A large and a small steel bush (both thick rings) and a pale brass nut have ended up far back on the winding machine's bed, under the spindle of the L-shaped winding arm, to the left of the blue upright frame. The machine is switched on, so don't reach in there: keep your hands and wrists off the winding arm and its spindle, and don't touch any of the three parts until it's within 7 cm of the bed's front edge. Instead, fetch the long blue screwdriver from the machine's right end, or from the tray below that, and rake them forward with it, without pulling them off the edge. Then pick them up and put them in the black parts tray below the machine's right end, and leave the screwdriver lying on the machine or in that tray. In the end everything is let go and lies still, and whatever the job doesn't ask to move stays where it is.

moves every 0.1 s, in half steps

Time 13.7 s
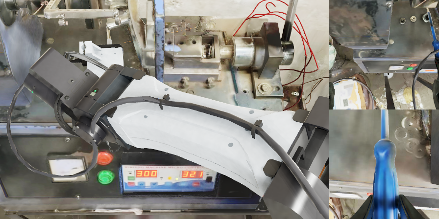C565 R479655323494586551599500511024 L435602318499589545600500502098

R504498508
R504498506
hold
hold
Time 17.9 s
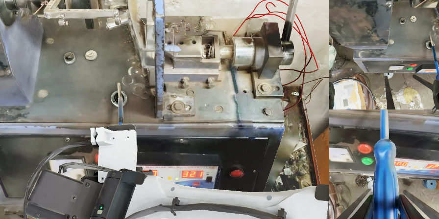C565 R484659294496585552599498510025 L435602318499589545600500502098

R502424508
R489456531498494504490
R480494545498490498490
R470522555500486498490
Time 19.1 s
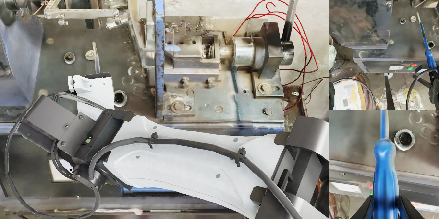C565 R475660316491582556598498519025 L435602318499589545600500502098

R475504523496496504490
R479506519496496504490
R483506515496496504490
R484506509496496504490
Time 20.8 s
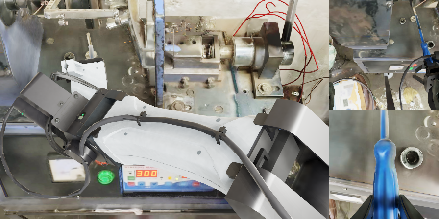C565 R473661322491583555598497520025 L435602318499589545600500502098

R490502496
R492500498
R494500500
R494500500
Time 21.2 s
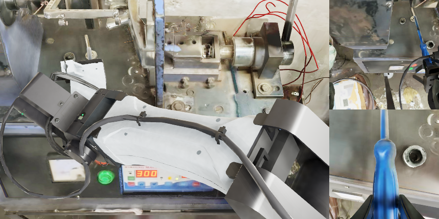C565 R472662322490583554598499521025 L435602318499589545600500502098

R496500500
R496500500
R496498502
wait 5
R500512500498502498490
R504522502496502494490
R506530500496502492490
R510532498496502492490
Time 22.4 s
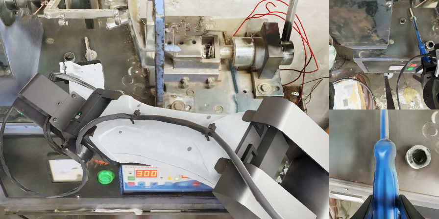C565 R471664323491584554598498520025 L435602318499589545600500502098

R509516480498502496490
R508508464498502500490
R512506457500502500490
R518504455
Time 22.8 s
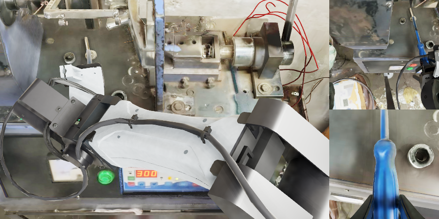C565 R471665322490583555598498520025 L435602318499589545600500502098

R522500451
R524500451
R524500449
R524500449
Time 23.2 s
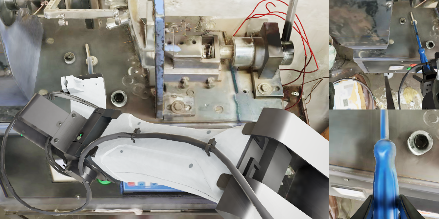C565 R472665317490583555598498520025 L435602318499589545600500502098

R526500449
R526500449496502498490
R528500451
R526502451
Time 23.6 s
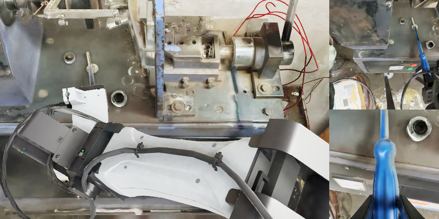C565 R473665313490583555598499520025 L435602318499589545600500502098

R528502451
R530502451494502498490
R532504449494502496490
R532504449494502496490
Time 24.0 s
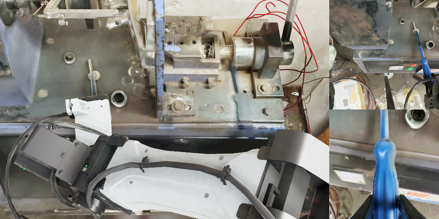C565 R474665308489583555598500520025 L435602318499589545600500502098

R534506448494500494490
R536506448492500492490
R536506448492502492490
R536508448492502494490
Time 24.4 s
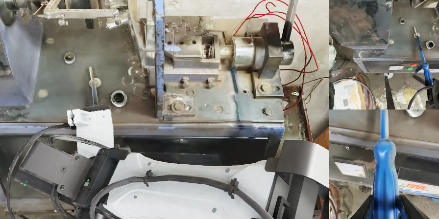C565 R475665304489583555598500520025 L435602318499589545600500502098

R538508446494502494490
R538508448494500494490
R536508448492500494490
R536510450492502492490
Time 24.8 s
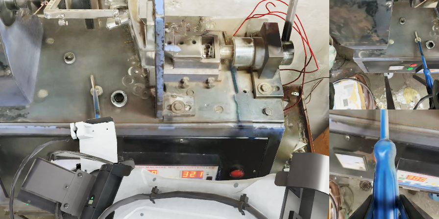C565 R476665299488583555598501520025 L435602318499589545600500502098

R536510450492502492490
R536510448492502492490
R538508448494500494490
R540508450494500494490
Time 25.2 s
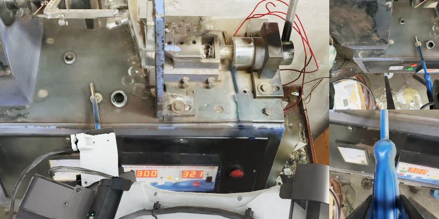C565 R477665294487583555598502520025 L435602318499589545600500502098

R530472463494500496490
R517434477494502498490
R506434498494502496490
R495444516494502494490
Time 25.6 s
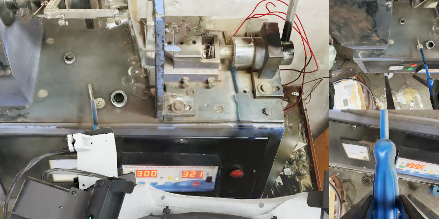C565 R476658292486584553598503521025 L435602318499589545600500502098

R486474535498502492490
R480500551500502490490
R484518543499500488490
R476520543502500490490
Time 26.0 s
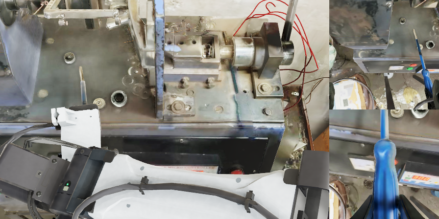C565 R471657300489584553598502518025 L435602318499589545600500502098

R464512548504500496490
R460506548506500500490
R466510552
R474510549504500498490
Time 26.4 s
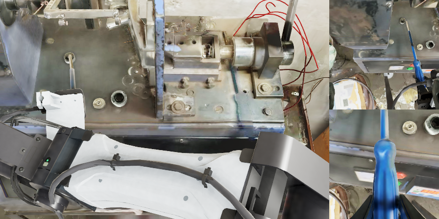C565 R464659308489583555598502517025 L435602318499589545600500502098

R474508547
R483504531
R491504524502500496490
R497506520
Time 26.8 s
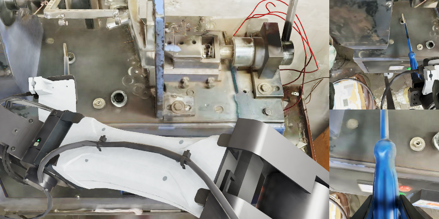C565 R460660314489582556599502517025 L435602318499589545600500502098

R497508522500500494490
R503510522498500492490
R503508518498500494490
R504508510498498494490
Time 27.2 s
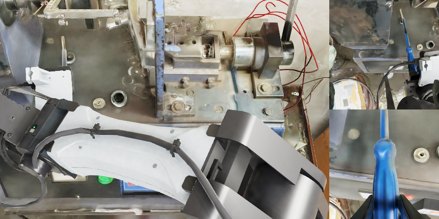C565 R459660319489582556599502516025 L435602318499589545600500502098

R506508508496498492490
R504508508496500492490
R504508510498500492490
R510508504498500492490
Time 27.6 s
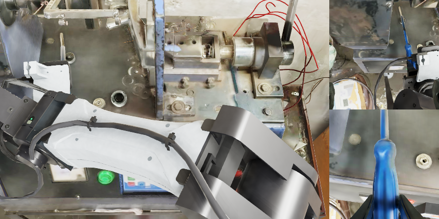C565 R458661321490582556599501516025 L435602318499589545600500502098

R512510497498500492490
R512508495498500494490
R510506496
R510506496
R510506496
R510506496
R510506496
R510506496
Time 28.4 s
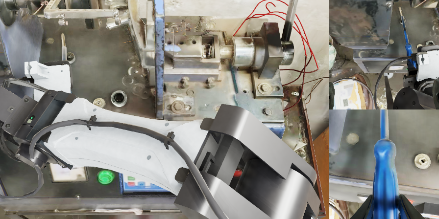C565 R458661321491583555599500516025 L435602318499589545600500502098

R508504496
R508504496
R506504498
R504502498
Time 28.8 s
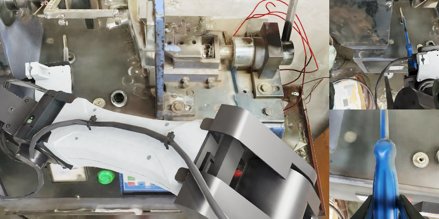C565 R459661321492583555599499516025 L435602318499589545600500502098

R504502498
R504502498
R504502498
R504502498
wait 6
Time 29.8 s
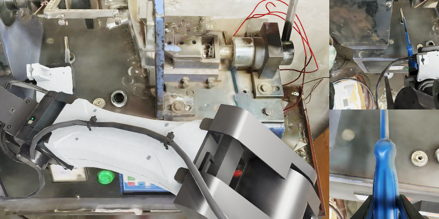C565 R460662320492584554599499516025 L435602318499589545600500502098

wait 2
R500510500498500498490
R502520500498500494490
R502528498498500494490
R502532498496500492490
R499520482500500498490
R496504466502500504490
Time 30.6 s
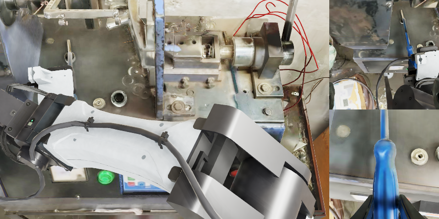C565 R460665320494583555599497516025 L435602318499589545600500502098

R500502462
R502496458500502504490
R500492458496502506490
R504494458496502504490
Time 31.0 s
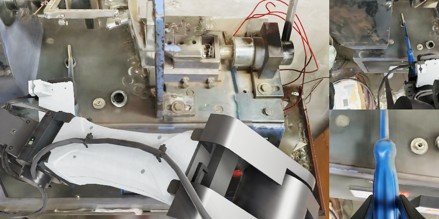C565 R461666316494582557599496516025 L435602318499589545600500502098

R504494458496502504490
R504494456494502506490
R504494456494500506490
R506494456494500506490
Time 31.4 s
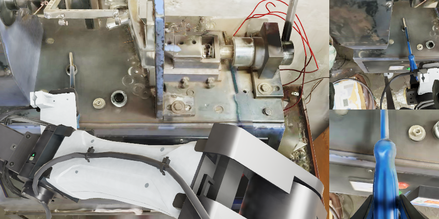C565 R462666311494582557599496516025 L435602318499589545600500502098

R504496458494500506490
R502496456494502506490
R502496456494502506490
R504496456492502504490
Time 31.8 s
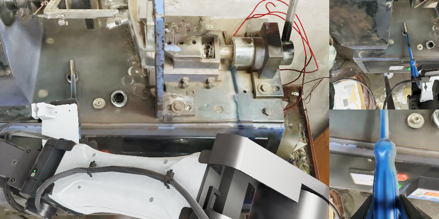C565 R463666307493582557599497515025 L435602318499589545600500502098

R508498454492500502490
R510498454492500502490
R512498451492500500490
R514500451492500500490
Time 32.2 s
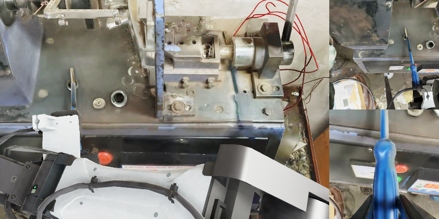C565 R464666302493582557599498516025 L435602318499589545600500502098

R514500453492502500490
R514500453490502500490
R512500453490502502490
R514502453490502502490
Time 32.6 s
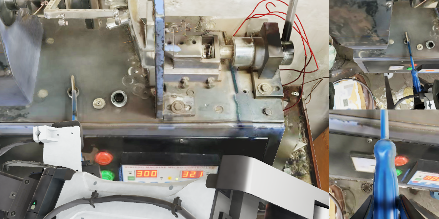C565 R465665298493582557599498516025 L435602318499589545600500502098

R514502451490500500490
R512502451490500500490
R504484458492500504490
R496464462492500506490
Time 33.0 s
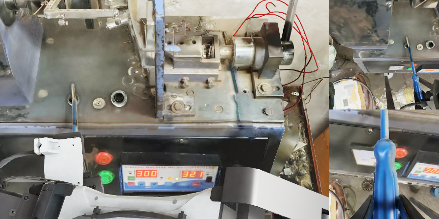C565 R465665293492582556599499516025 L435602318499589545600500502098

R497438482492504506490
R498418504496508506490
R481436529500510506490
R468466545502510502490
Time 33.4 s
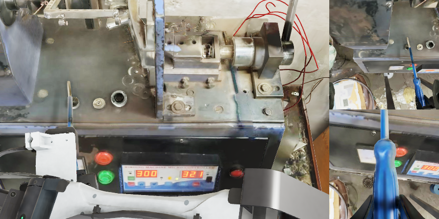C565 R464657293492583555599500515025 L435602318499589545600500502098

R463496564508512500490
R459524572512514497490
R463532572516514495490
R455524576520516499490
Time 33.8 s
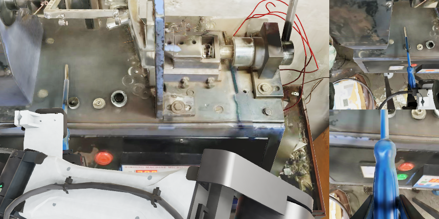C565 R457662304498581558600498507025 L435602318499589545600500502098

R448510582522516505490
R448506582524518507490
R455510578522516505490
R465514568520514503490
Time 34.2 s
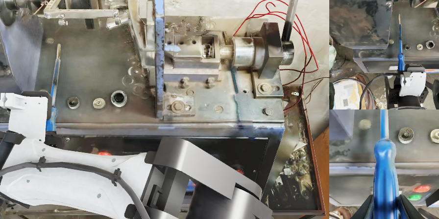C565 R450665313499577564600500502025 L435602318499589545600500502098

R473514557516512503490
R478510545514512501490
R482508537510508502490
R489510531508508500490
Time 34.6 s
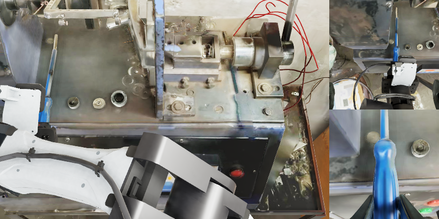C565 R446668319501574567600500498025 L435602318499589545600500502098

R497514524506506498490
R499514524506506498490
R499514522506504498490
R497508518506504498490
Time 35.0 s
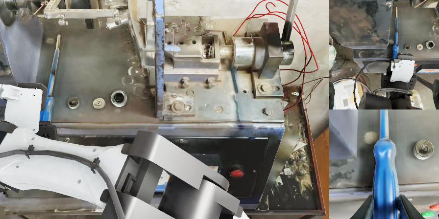C565 R446671321503574567600499497025 L435602318499589545600500502098

R495508518506504498490
R493508520506504498490
R499508518506504498490
R503506514504504496490
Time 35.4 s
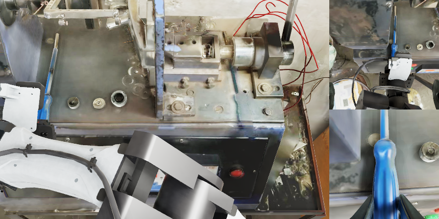C565 R445671322503574567600500497025 L435602318499589545600500502098

R505506512
R505506512
R504506510
R504506510
R504506510
R504506510
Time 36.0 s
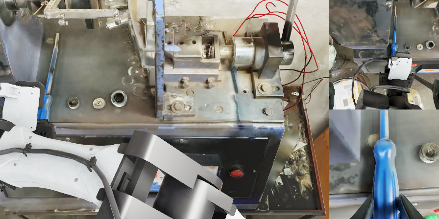C565 R445671322503574567600499496025 L435602318499589545600500502098

R504506510
R504506508
R504506506
R504506504
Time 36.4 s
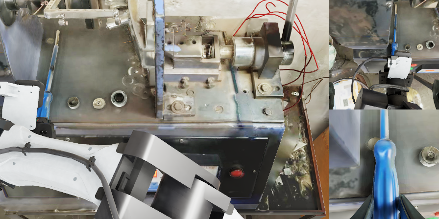C565 R445671323504573569600498496025 L435602318499589545600500502098

R504506502
R504506502
R504506502
R504506500
R504506500
R504506500
R504506500
R504506500
R504506500
R504506500
R504506500
R504506500
R502506500
R502506500
R502504498500500500519
R502506498500500500519
R502506498500500500516
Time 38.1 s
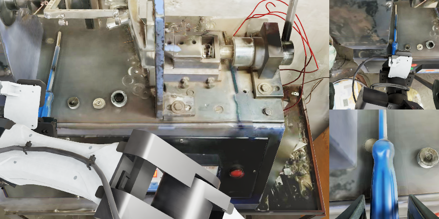C565 R445672324505573569600498495042 L435602318499589545600500502098

hold
R496500496
R496500496
R496492490
